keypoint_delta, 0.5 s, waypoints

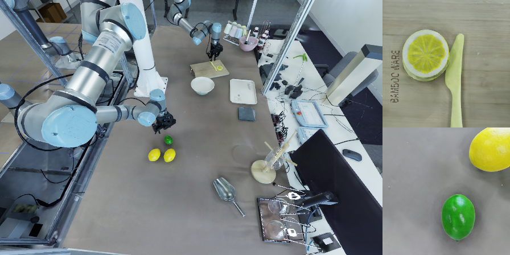R -172 897 624, 0 100 0, -78 0 -62, 78. L 220 932 1489, 1 100 1, -95 1 -33, 35. Camera 997, 1 81 58, 100 -1 0

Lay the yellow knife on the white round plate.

R500500500503500502496500497 L503533487505500501497500498
